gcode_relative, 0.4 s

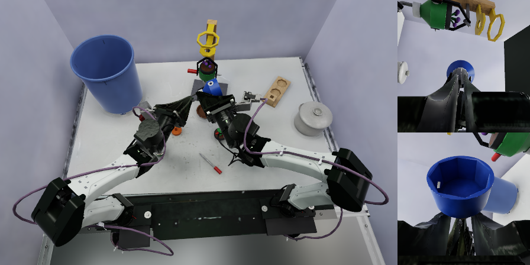R 311 2 324, 94 33 11, 19 -21 -96, 31. L 307 45 314, 90 -44 7, 6 27 96, 6. Camera -158 35 957, 47 -2 -88, -5 -100 0

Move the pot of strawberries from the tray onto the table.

T1 G91 G1 X0.1 Y0.9 Z-1.2 A0.0 B0.1 C0.5 S0.0
T2 G91 G1 X0.0 Y0.0 Z0.0 A-0.1 B0.0 C-0.1 S25.5
